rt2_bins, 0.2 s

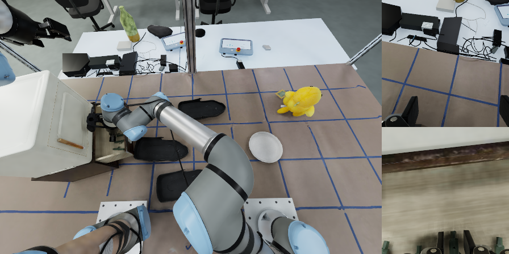R 449 430 133, -7 48 -88, 99 16 0, 24. L 645 439 527, 66 16 -74, 23 -97 0, 88. Camera 181 -22 798, 41 4 -91, -2 -100 -5

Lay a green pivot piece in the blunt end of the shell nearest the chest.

0 128 128 128 128 128 128 185 128 128 128 128 128 128 0
